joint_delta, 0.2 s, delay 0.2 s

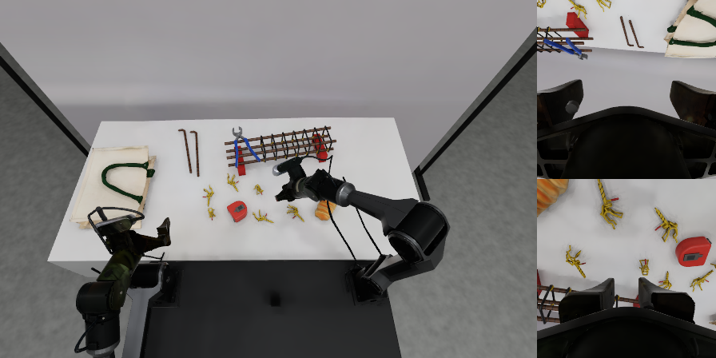R joints 39 90 -51 -7 29 19, 273 -80 195, 40 22 -89, -46 89 2, 25. L joints 0 0 -27 0 62 -3, 115 312 301, 86 -2 -52, -3 100 -8, 99. Camera -161 3 1003, 51 -1 -86, -1 -100 1

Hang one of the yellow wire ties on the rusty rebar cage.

R515628424478461524499
